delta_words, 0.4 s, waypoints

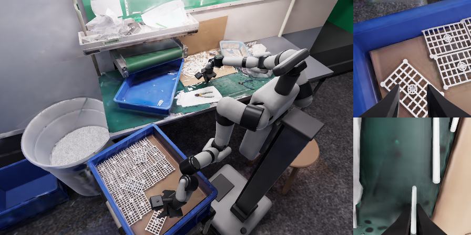R 225 971 1201, -3 100 4, -52 -5 85, 5. L -70 872 257, -67 72 -21, -31 -1 95, 25. Camera 983, 0 75 66, 100 0 0

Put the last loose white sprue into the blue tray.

R up 4 away 1 tipaway 1 close 5 L right 0 open 1
